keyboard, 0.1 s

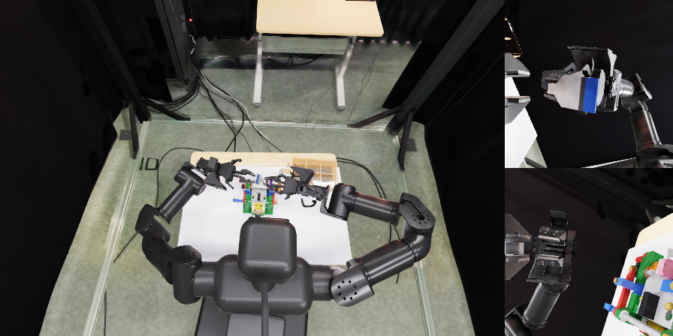R 68 1047 480, -92 25 31, -20 38 -90, 13. L 9 1074 508, 96 -3 -28, -26 29 -92, 20. Camera 1337, 1 89 46, 100 -1 0

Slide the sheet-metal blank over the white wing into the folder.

R> x13 L> a3 r3 s2 i1 l1 x1
